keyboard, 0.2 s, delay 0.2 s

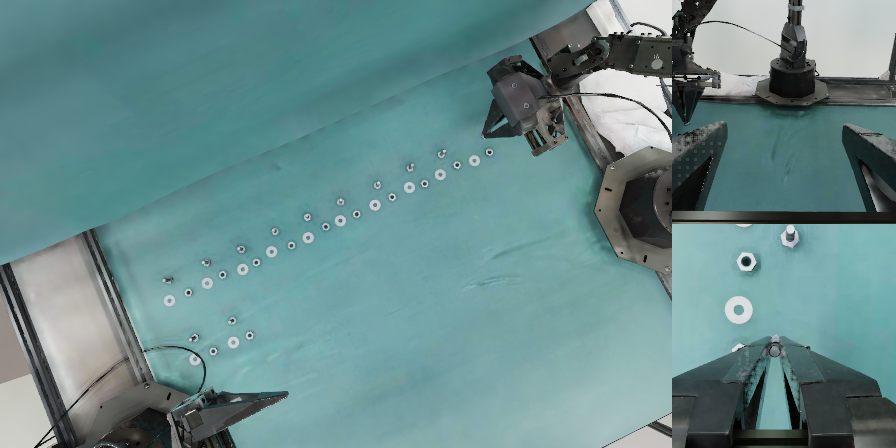R 260 700 232, -41 89 -21, -44 1 90, 3. L -45 453 -161, 89 -3 45, 45 0 -89, 62. Camera 760, 0 99 11, 100 0 0

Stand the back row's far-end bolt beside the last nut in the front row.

R> r1 x3
